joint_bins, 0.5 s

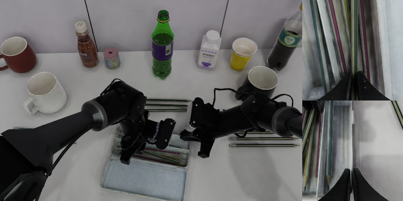R joints 14 110 -58 60 41 -112, 339 -82 29, 12 65 -75, 98 -19 -1, 2. L joints -38 117 -86 -3 62 70, 306 39 21, -5 -7 -100, -94 33 2, 6. Camera 5 1 713, 55 1 -84, 0 -100 -1

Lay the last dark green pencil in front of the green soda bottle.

128 128 128 128 128 128 0 128 128 125 127 132 129 2
